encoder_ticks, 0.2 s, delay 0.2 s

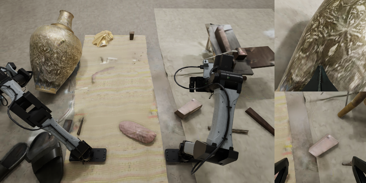R joints -13 76 97 -84 -6 -11, 271 -312 309, 47 -1 -88, -2 -100 0, 98. L joints 52 128 112 -30 46 -11, 441 643 181, 86 -5 -50, 33 -69 64, 0. Camera -139 -10 950, 51 1 -86, 1 -100 0
1900,2912,3156,1095,1984,1928,98,2643,3505,3319,1709,2566,1924,0

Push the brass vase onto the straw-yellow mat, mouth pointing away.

1900,2912,3156,1095,1984,1928,98,2600,3407,3228,1625,2540,1986,0
